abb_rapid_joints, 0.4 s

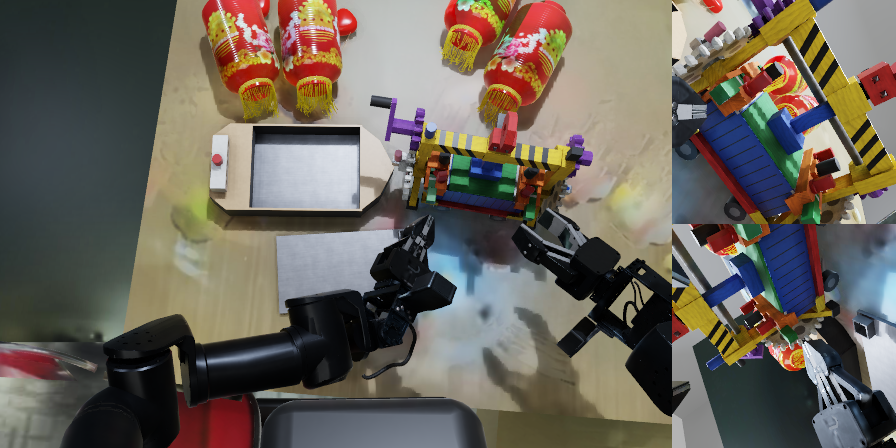R joints -32 -81 90 -108 85 29 -23, 387 -267 210, 70 67 -24, -46 68 57, 69. L joints -28 13 -87 -79 23 12 47, 415 -123 96, 87 -41 -26, -49 -75 -45, 0. Camera 155 20 1162, 24 0 -97, 0 -100 0
T_ROB_R: MoveAbsJ [-32.3,-81.0,90.2,-108.4,85.4,28.8,-22.7], vmax, fine, tool0;
T_ROB_R: g_MoveTo 69.3;
T_ROB_L: MoveAbsJ [-28.4,13.0,-87.2,-79.3,23.2,11.6,47.2], vmax, fine, tool0;
T_ROB_L: g_MoveTo 0.0;

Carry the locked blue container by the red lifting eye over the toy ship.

T_ROB_R: MoveAbsJ [-38.5,-83.1,86.9,-107.1,93.4,17.3,-25.1], vmax, fine, tool0;
T_ROB_R: g_MoveTo 69.8;
